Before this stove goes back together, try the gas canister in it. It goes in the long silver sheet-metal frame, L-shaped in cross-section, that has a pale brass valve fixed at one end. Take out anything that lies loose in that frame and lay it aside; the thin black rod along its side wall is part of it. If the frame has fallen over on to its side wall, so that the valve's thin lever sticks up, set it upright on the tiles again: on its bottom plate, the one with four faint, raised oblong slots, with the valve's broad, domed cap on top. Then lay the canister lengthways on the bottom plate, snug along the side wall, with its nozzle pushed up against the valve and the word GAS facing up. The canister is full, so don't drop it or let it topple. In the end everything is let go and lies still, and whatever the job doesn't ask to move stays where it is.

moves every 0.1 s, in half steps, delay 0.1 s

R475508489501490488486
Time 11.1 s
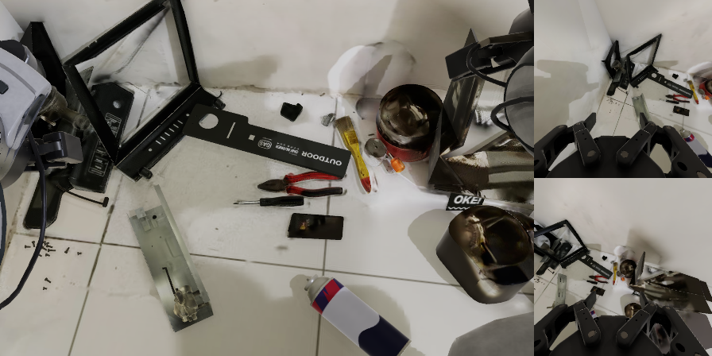C559 R568648373488587547597501522089e591600224 L427652340488589544598503521089e443600190

R449516477501478474486
R426522466500470462489
R418524458500464454500
R420526456503464452500
R424526456503464452500
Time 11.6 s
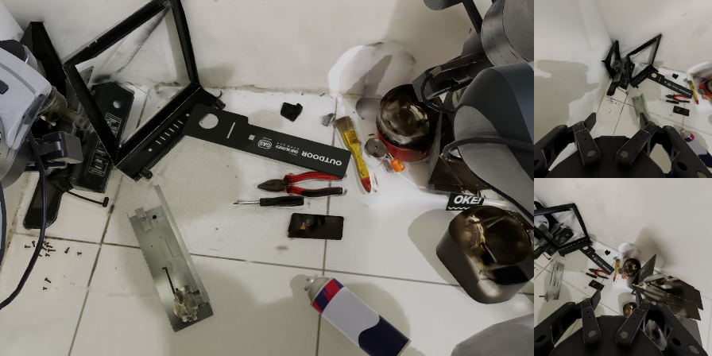C559 R557651370495589545592486536075e592600224 L427652340488589544598503521089e443600190

R452518467502476466500
R454520468500476466500
R450522469496474464500
R461518476498480470500
R451522475496476468500
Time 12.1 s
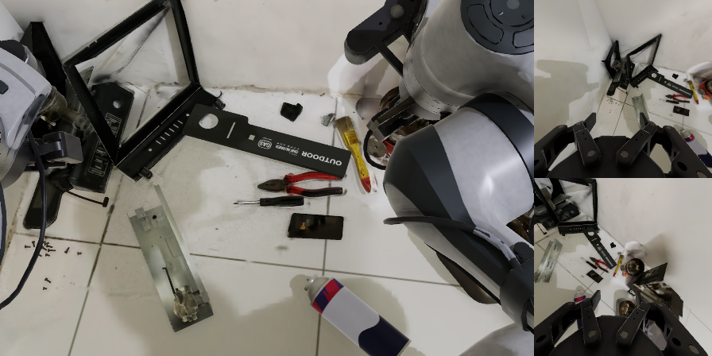C559 R544656363506589546579467552075e594599225 L427652340488589544598503521089e443600190

R445524473494474464500
R455516480494480470500
R445520477494476466500
R441522477492474464500
R451516481494478468500
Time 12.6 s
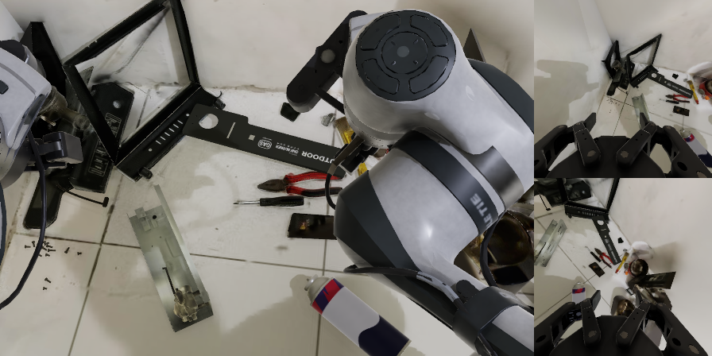C559 R534661358515588545564456563075e593595230 L427652340488589544598503521089e443600190

R443522479492476466500
R439526479488476463500
R447522481490480469500
R441528479488478467500
R437534479486476465500
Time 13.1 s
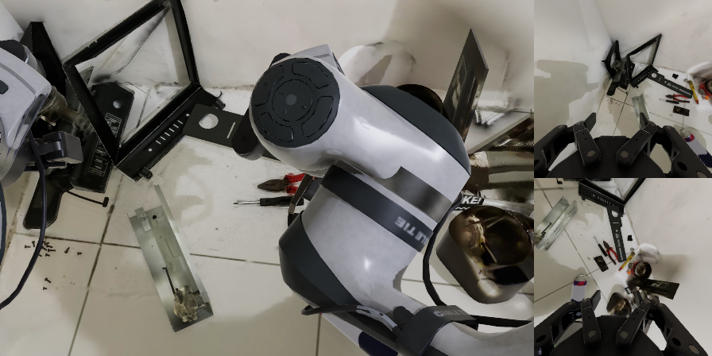C559 R524668353524586544545450574075e589587238 L427652340488589544598503521089e443600190

R445528481488478467500
R439534481486476467500
R433538478486474465500
R441532483488478469500
R437538481486478467500
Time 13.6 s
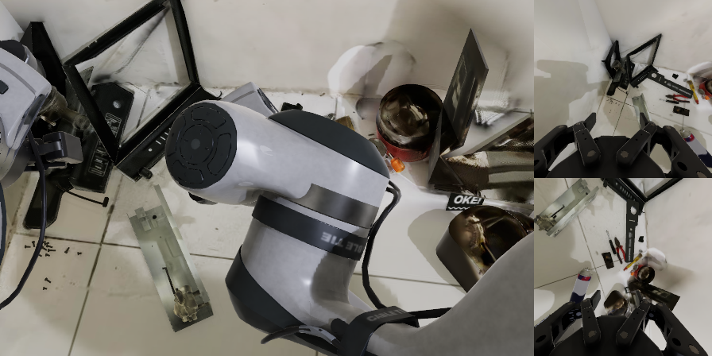C559 R514676348533584542524449582075e580580249 L427652340488589544598503521089e443600190

R435544483484478467500
R441540487484482469500
R435548485482482469500
R433552484482482469500
R435550487483484473500
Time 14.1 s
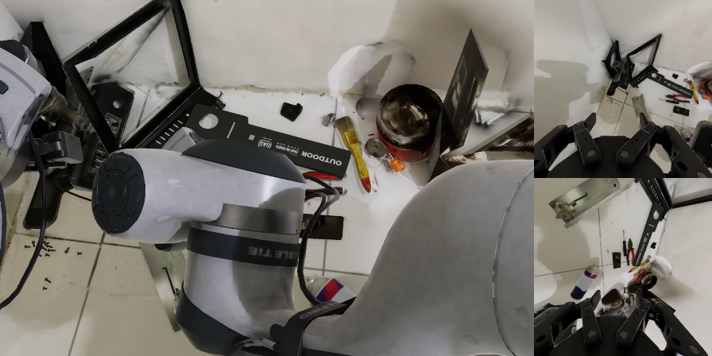C559 R504685343543581541502454589075e569575265 L427652340488589544598503521089e443600190

R429554484483484473500
R427558484481484471500
R431556484483484473500
R427562482479486473500
R425566480477486473500
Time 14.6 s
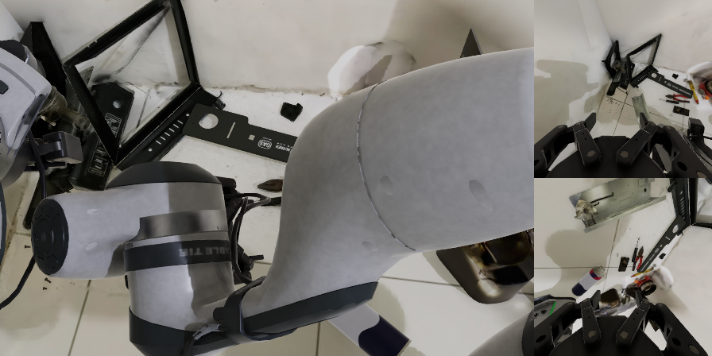C559 R494695339551576539482465592075e555575288 L427652340488589544598503521089e443600190

R427566478479486475500
R423570476479486475500
R427570478479488475500
R431564482481488475500
R446548491485492479500
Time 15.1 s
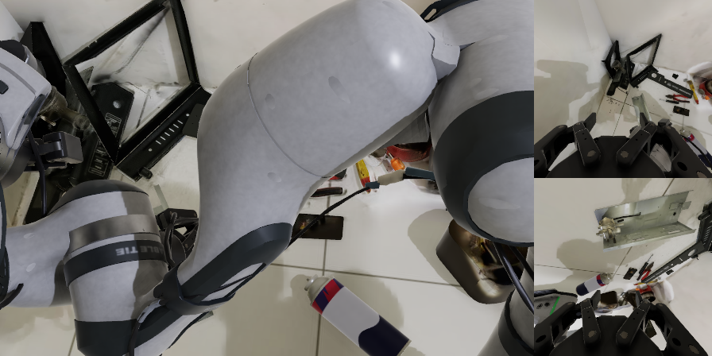C559 R483707334558573535468482593075e540586311 L427652340488589544598503521089e443600190

R454538496487492481500
R460528500489490483500
R462520504491490485500
R466516504493490488500
R470512504495492488500
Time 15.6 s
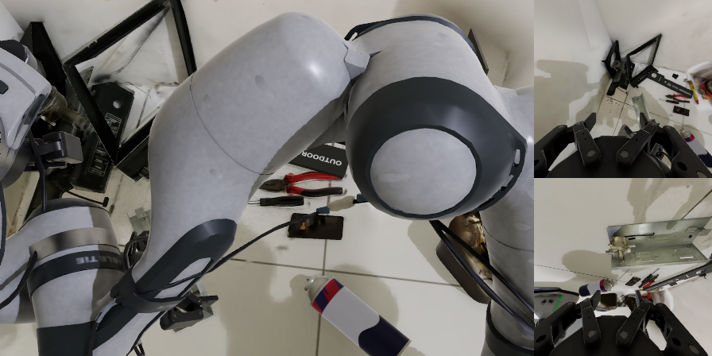C559 R476716330564571531462493592075e528598319 L427652340488589544598503521089e443600190

R476508507497492490500
R478506507499494490500
R480504507498494492500
R480504509498494492500
R482502509498494492500
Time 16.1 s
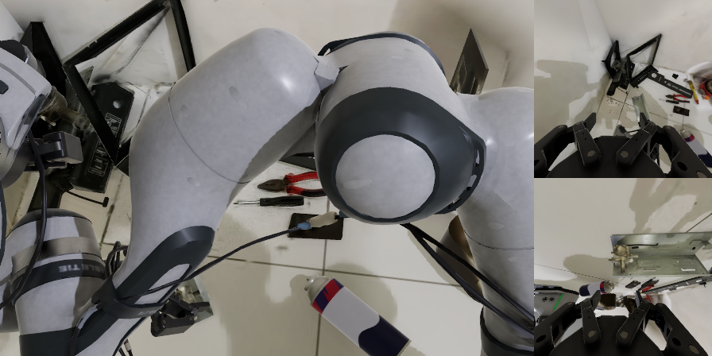C559 R473720329566569530459498591075e523603320 L427652340488589544598503521089e443600190

R485498511500494494500
R489494511500496494500
R491490514
R493488514
R493488514
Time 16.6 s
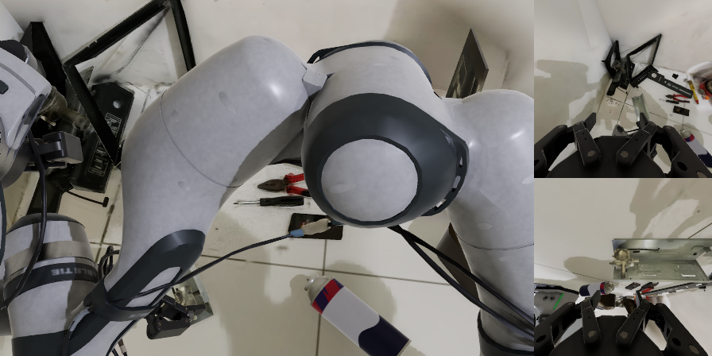C559 R472721329567568530458501591075e521606321 L427652340488589544598503521089e443600190

R495488514
R495490512
R498494508
R498496504
hold
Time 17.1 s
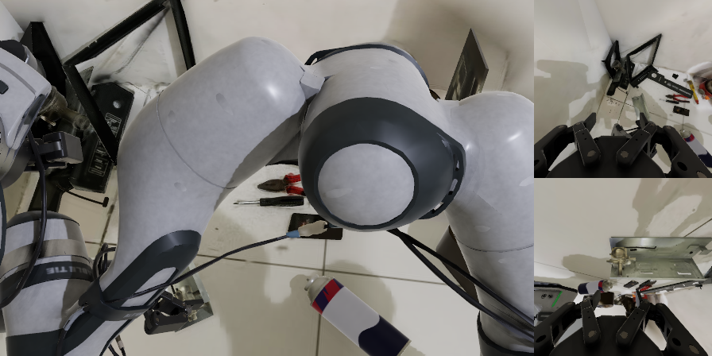C559 R471720330567567531457501590075e520606320 L427652340488589544598503521089e443600190

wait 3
R483522489
R461542478
R444560469
R451554471
R469562480
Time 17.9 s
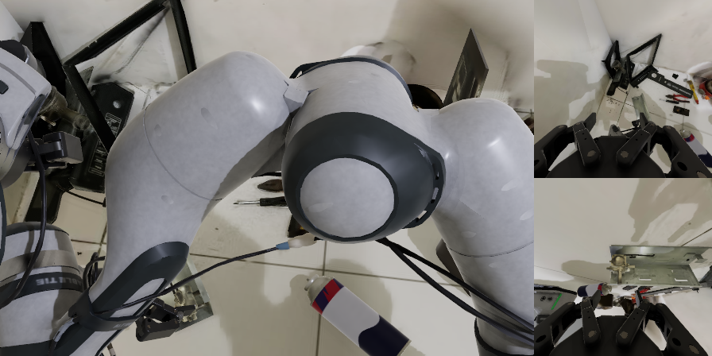C559 R466724328567567532456501590075e517610319 L427652340488589544598503521089e443600190

R486562493
R496560500502506502500
R496544502502506504500
R498540500502506506500
R496536498502506506500
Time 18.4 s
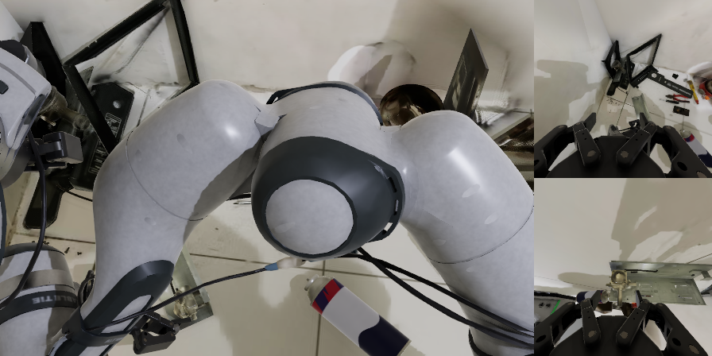C559 R465733327569565532456502590075e512617319 L427652340488589544598503521089e443600190

R496536498502504506500
R496536498502504508500
R496534496502504508500
R498532496502504508500
R498530496502504508500
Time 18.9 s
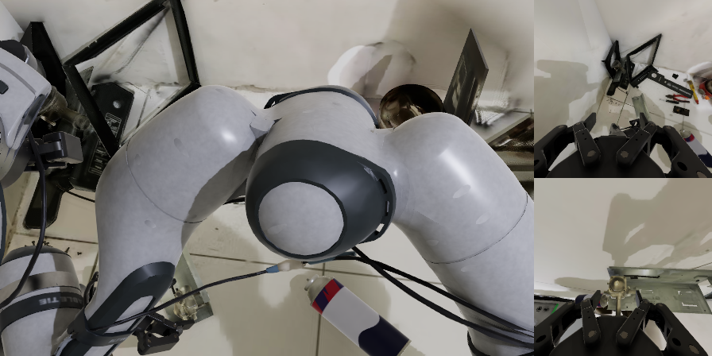C559 R466737328569565532456502590075e511620320 L427652340488589544598503521089e443600190

R500530496502502508500
R498526496502502506500
R498522494502502506500
R496516494502502506500
R494514494502504508500
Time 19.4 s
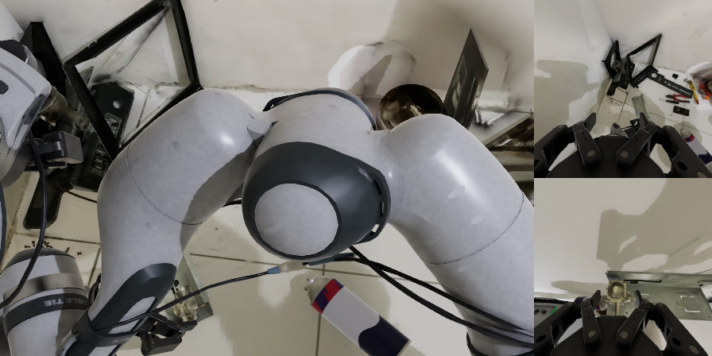C559 R467740328569565532456502590075e510621320 L427652340488589544598503521089e443600190

R494512494502504508500
R494510494502504508500
R498508494502502506500
R502506496
R504504496
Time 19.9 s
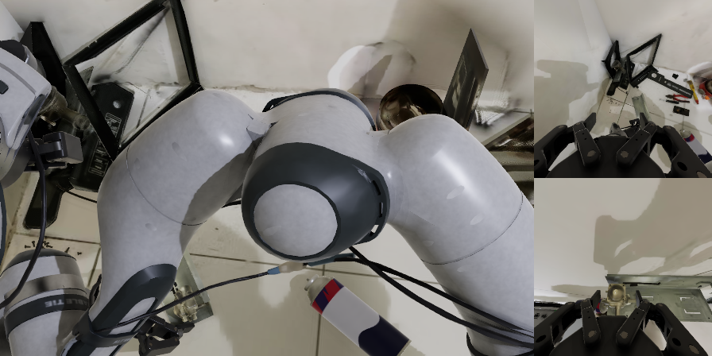C559 R465742328568567532457501590075e510621320 L427652340488589544598503521089e443600190

R506500498
R504498500
R502496502
R502494502
R502494504
R502494504
R502494502
R502496502
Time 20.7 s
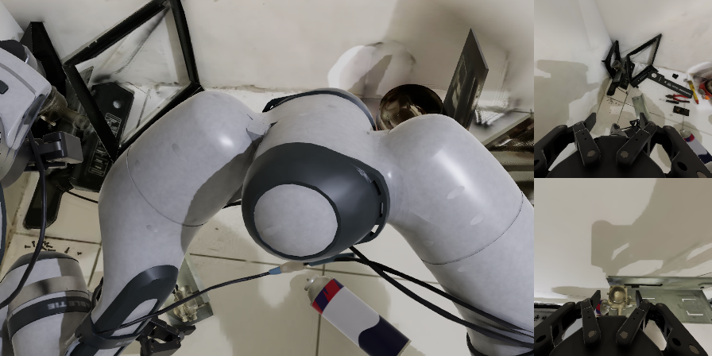C559 R466742327567567532457500590075e510621320 L427652340488589544598503521089e443600190

hold
hold
hold
hold
hold
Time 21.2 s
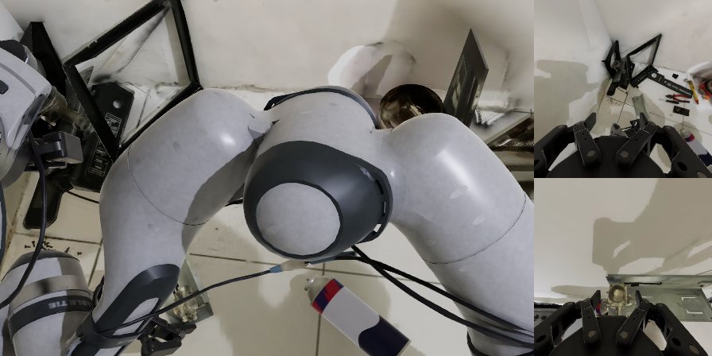C559 R466742327567567532457500590075e511620320 L427652340488589544598503521089e443600190

hold
R498500500500500500460
R498500500500500500460
R498500500500500500460
R498500500500500500460
R498500500500500500460
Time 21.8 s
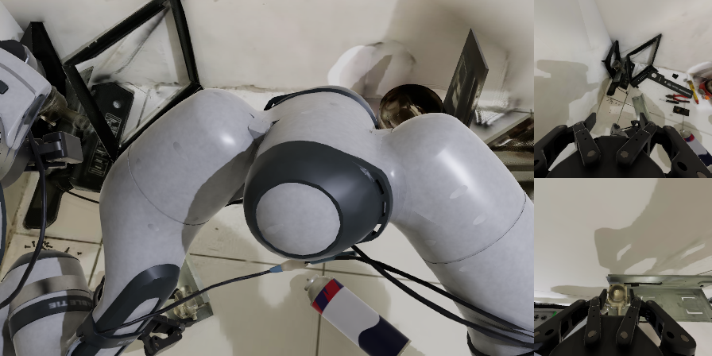C559 R466742327567567532457500590046e511620320 L427652340488589544598503521089e443600190

R498500500500500500460
R498500500498500500461
R498500500498500500461
R498500500498500500461
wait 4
R498490500496500508490
R498478498491500514490
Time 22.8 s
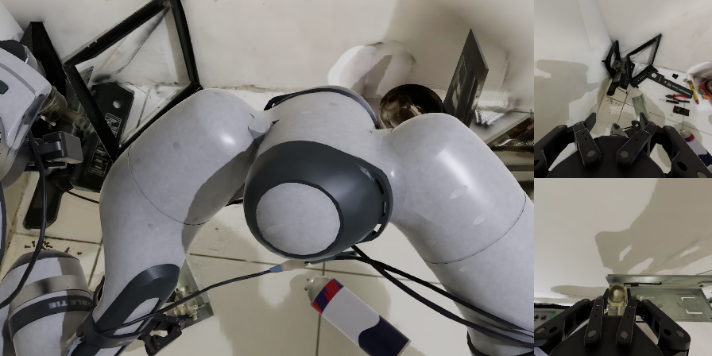C559 R466742328567567532457500590039e511620320 L427652340488589544598503521089e443600190

R500474498487500525490
R506470494484502531490
R512468493482502535490
R518466491482500537490
R523466489482500537490
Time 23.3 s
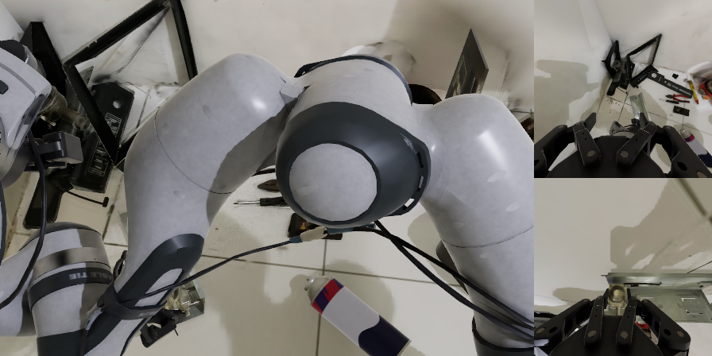C559 R462740329554581525458500591039e519612324 L427652340488589544598503521089e443600190

R525466487482500539490
R525468485482500539490
R523468487482500541490
R521470487482500541490
R519470489484500541490
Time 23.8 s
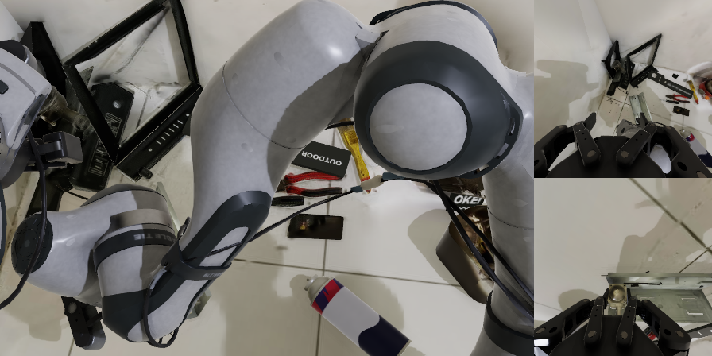C559 R462738328529595513458501591039e535599328 L427652340488589544598503521089e443600190

R519472489484500541490
R517474489484500543490
R513474491482500545490
R510476493482500547490
R506478492479502549490
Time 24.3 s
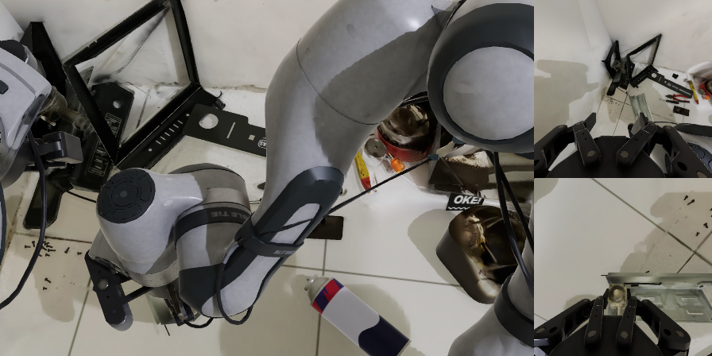C559 R464737328501600499457501590039e550592329 L427652340488589544598503521089e443600190

R504480492479502549490
R500484492479502549490
R494486492479500551490
R489492489477498553490
R485498487475498555490
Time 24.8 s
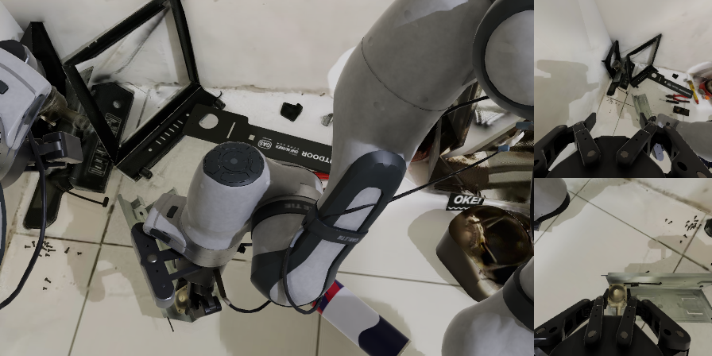C559 R466736328471595487458500591039e562593335 L427652340488589544598503521089e443600190

R481504487473498557490
R477506487471500559490
R475508487476500547490
R471510486480500535490
R469506486487498525490
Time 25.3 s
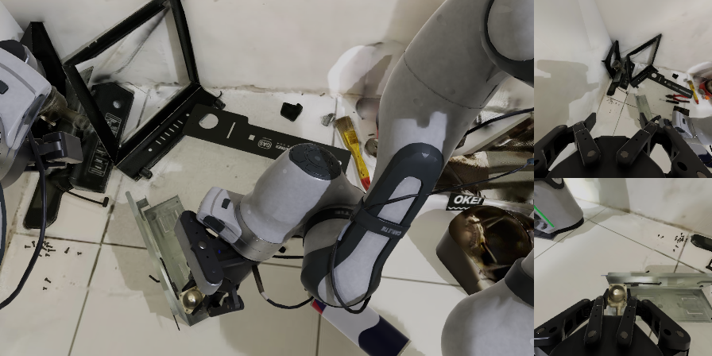C559 R468738328446580476458500591039e572605348 L427652340488589544598503521089e443600190

R468500490493498516490
R472498493495498510490
R476498495498498506490
R478498497
R480498497
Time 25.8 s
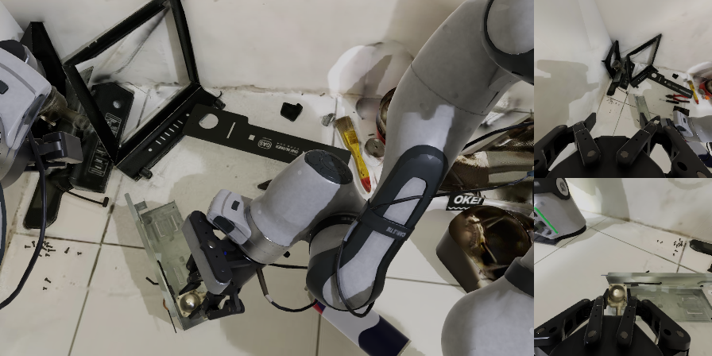C559 R466739327440575473459500591039e576612353 L427652340488589544598503521089e443600190

R482498497
R486498499
R490498499
R496498502
hold
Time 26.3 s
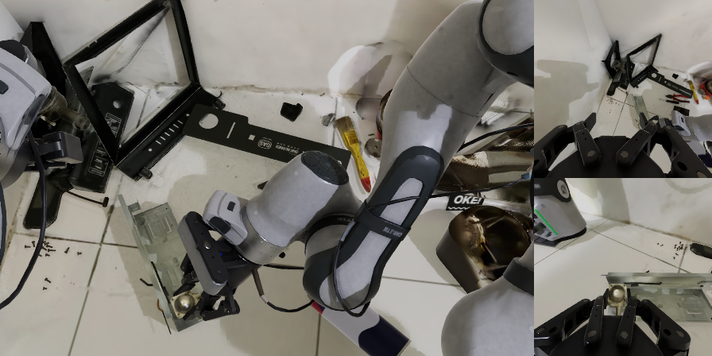C559 R464739326439574471457500590039e576614354 L427652340488589544598503521089e443600190

hold
hold
hold
hold
hold
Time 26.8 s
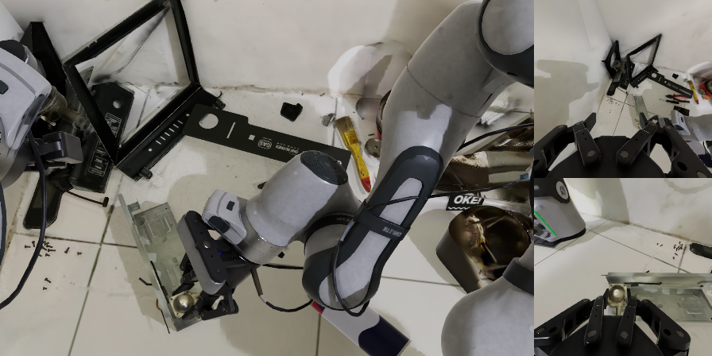C559 R464739327438573471458500591039e576615354 L427652340488589544598503521089e443600190

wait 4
R502498500500500498531
R502498500500500498531
R502498500500500498531
R506500500500500498522
R508506500500500496513
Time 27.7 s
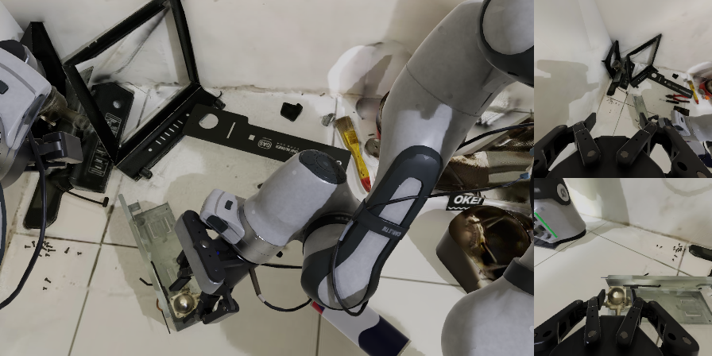C559 R463738327438573472458499591062e576614354 L427652340488589544598503521089e443600190

R510508499
R508506496
R506504496
R504502498
hold
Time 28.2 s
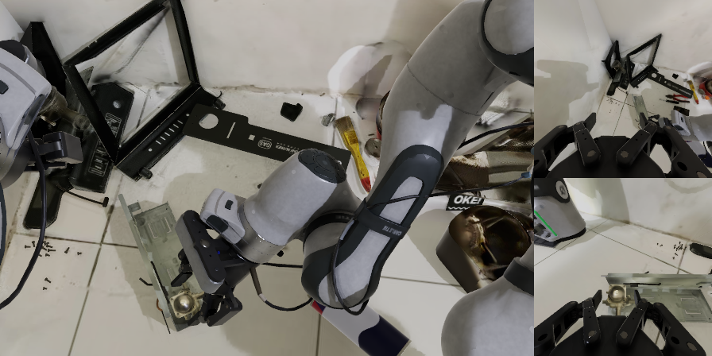C559 R464738327439574472458500591070e576614354 L427652340488589544598503521089e443600190

hold
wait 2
R502482502
R506464502
R510446505
R514438507
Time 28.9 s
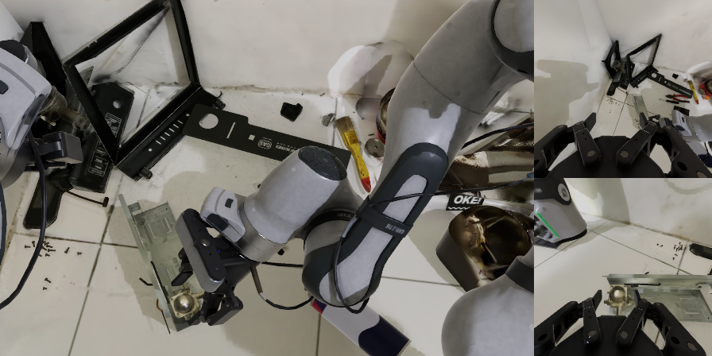C559 R464736327440574471457501590070e579613353 L427652340488589544598503521089e443600190

R525430517502500500520
R535422526502500498520
R532428530502500500516
R538432542502500500507
R540438548502500500500
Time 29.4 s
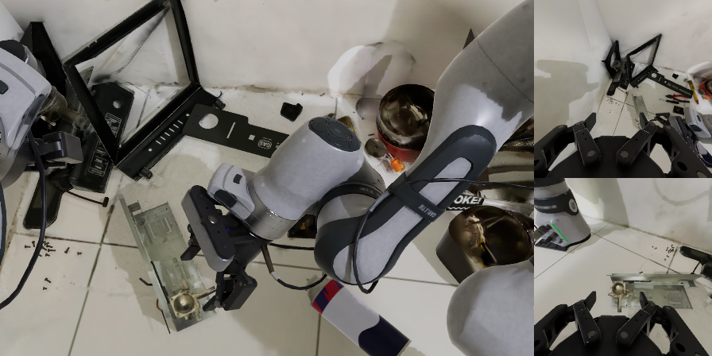C559 R470725331443577473458501591089e597609348 L427652340488589544598503521089e443600190

R539436554502498500500
R522446541
R522444543500498506500
R524440545500498504500
R529432556500498504500
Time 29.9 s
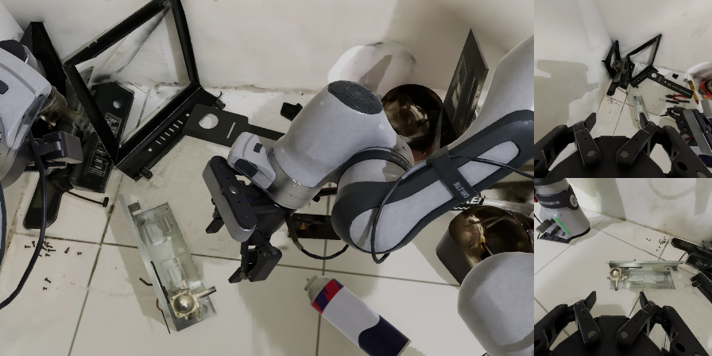C559 R481718339448582476459501591089e613608339 L427652340488589544598503521089e443600190

R518440547500498506500
R519438553500498506500
R521436559500498506500
R526428569502498506500
R515434561502498508500
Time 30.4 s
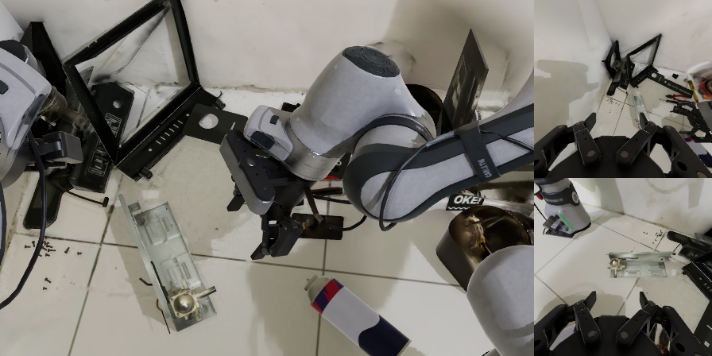C559 R489712346454585477459502591089e622608331 L427652340488589544598503521089e443600190

R521432563504498508500
R525430561502496506500
R532424570504496504500
R521432561502496508500
R525430561504498508500
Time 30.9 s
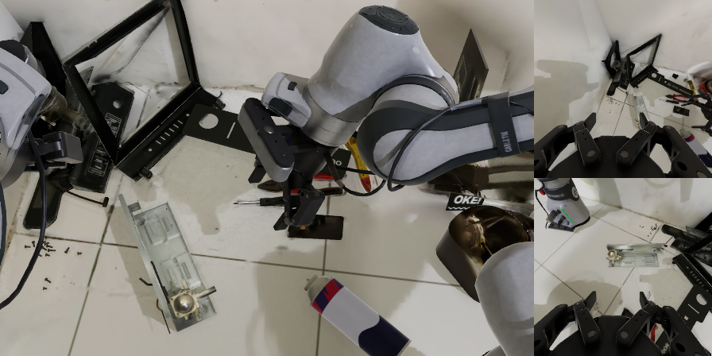C559 R498705355459588479459503591089e629608324 L427652340488589544598503521089e443600190

R529428562504498506500
R539422566504496504500
R525430557504496506500
R529428560504496506500 L525510511494496500488
R533426562504496506500 L551520523488490497488
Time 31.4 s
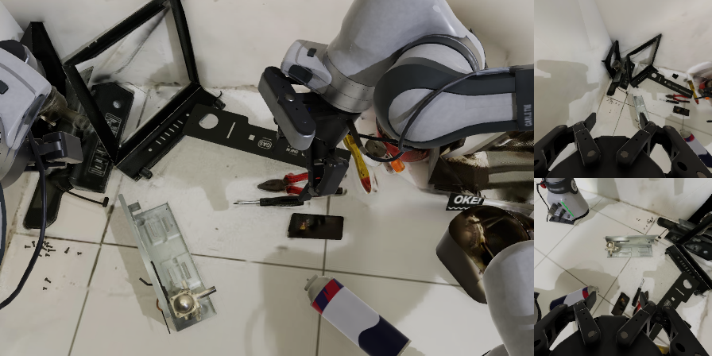C559 R507698363464591481459503591089e632607318 L427652340488589544598503521088e443599191

R540420568504496504500 L574530534482486497489
R529428560504498508500 L568526532484488495500
R533426560504498508500 L574528538482488495500
R539426558504496506500 L578528540480486493500
R549420563506496504500 L586530543478484493500
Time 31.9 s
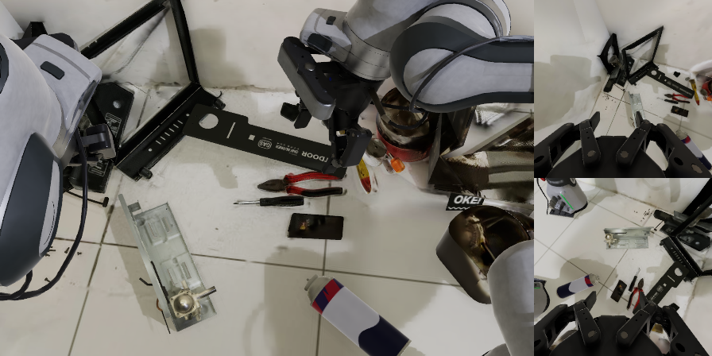C559 R516691371469594483459503591089e633606314 L437657343485591538596505527076e445593198

R533428554504496508500 L568524534482486493500
R537428552504496506500 L570526534480486493500
R546426548506496504500 L574528534478484493500
R555422553506496500500 L584530534476482493500
R542430546506496504500 L569524530480486493500
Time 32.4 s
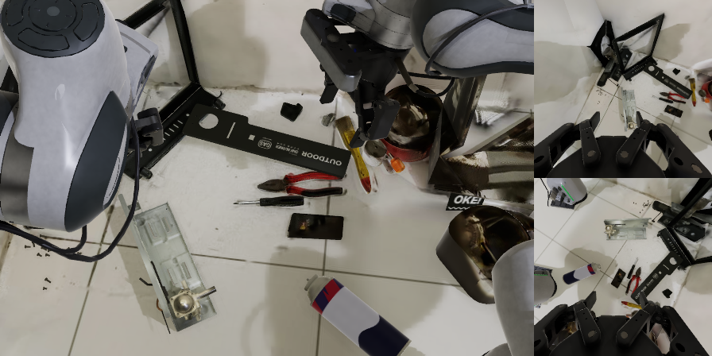C559 R527683377475596486459503591089e635605310 L449662349484595528594506533076e446584212

R548430547506496502500 L573528528480484493500
R554430545506496500500 L577532524478482495500
R564424547508496498500 L587536523476480497500
R550432545508496502500 L571528518480484497500
R556432545508496500500 L571528520480484497500
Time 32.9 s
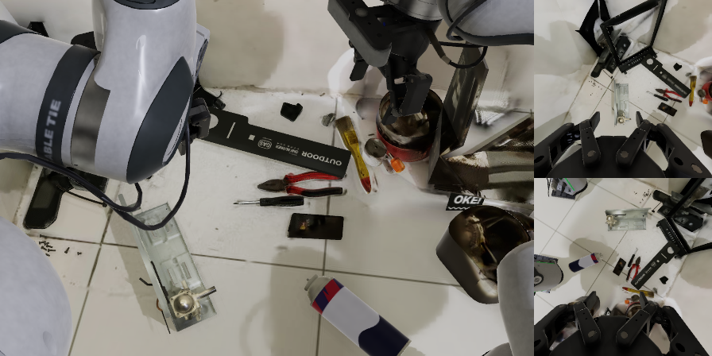C559 R538675382481598488459503591089e635603305 L462668353484597516591508541076e448578227

R562432543508496496500 L571532520480484499500
R574428544510496495500 L579536522478482501500
R556438541510494497500 L561528519482486501500
R564438539510494497500 L565530517482486501500
R570436536510494495500 L567532516480484501500
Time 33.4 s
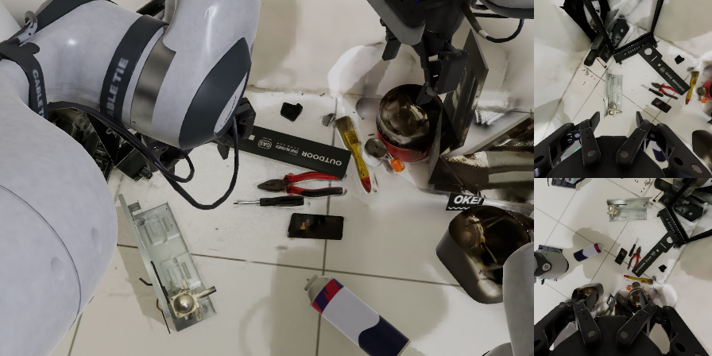C559 R549668384488599491460503591089e635602300 L475675354484599505587512547076e447575243

R584432536513496491500 L575538514478482501500
R566438536512496495500 L561530513482486501500
R570438534512496495500 L566534509482486501500
R574436532510494495500 L566538503480484501500
R587432531512494493500 L576544498478484503500
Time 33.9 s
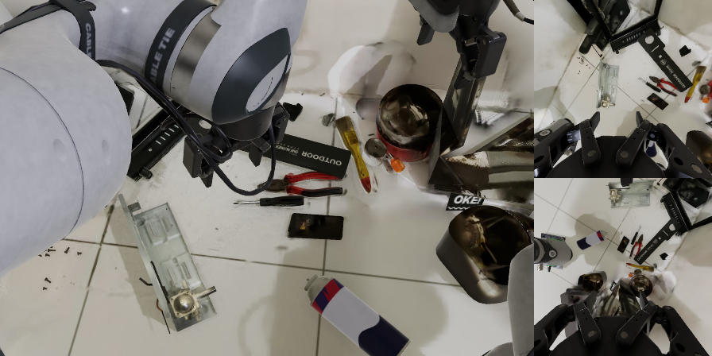C559 R561661386497600495460503591089e635600295 L486682355484598494583517553076e442574261

R569438530510494497500 L562534499482488501500
R545450528508496500500 L568540496482488501500
R523464525506496504500 L570544494480486503500
R511472525506494506500 L579548488480484505500
R509472524506494506500 L564538493484488503500
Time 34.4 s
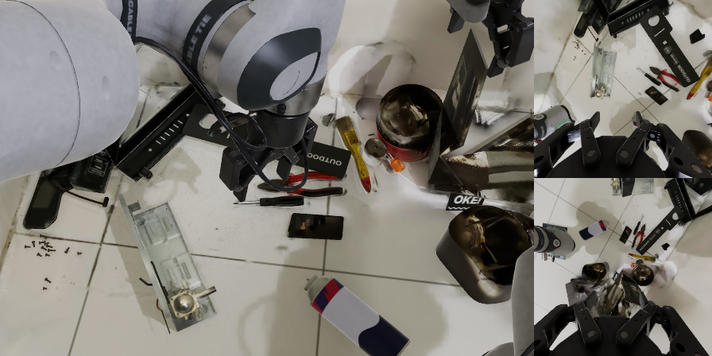C559 R570657387502600498460503592089e635599291 L498690353484597482578524558076e437578279

R509472524506494506500 L565542491484486505500
R507474522504496506500 L563544491482486505500
R505482516504498506500 L571548488482484507500
R502492508 L556538493486488507500
R498500502 L557542489486490507500
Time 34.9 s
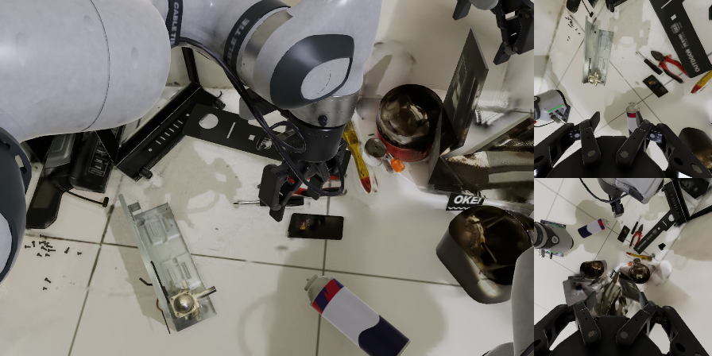C559 R571653390501600500458500591089e635599291 L510698349485594471573530561076e438586295

R494504498 L557546485485490509500
R494504498 L563550479483488509500
R494504498 L549538487487490509500
R494504498 L553542483487490509500
R494504498 L555544481485490509500
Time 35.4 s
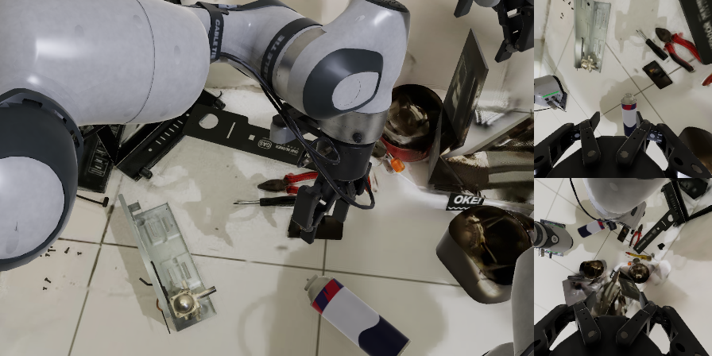C559 R572653390501600500458500591089e635599291 L520707344486591460568538563076e442595305

R494504498 L557546479485488509500
R494504498 L549538483487490509500
R494504498 L547534484488492507500
R496504498 L541528486490492507500
L537522490492492508500
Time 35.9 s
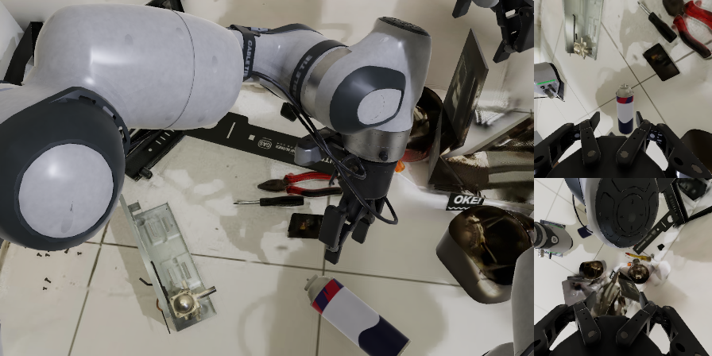C559 R571653390500600500457500590089e635599291 L529715339485587453563545563076e448604312

L533516490492494506500
L528512491492494506500
L522508491494494506500
L520506493494494506500
L518504493494496504500
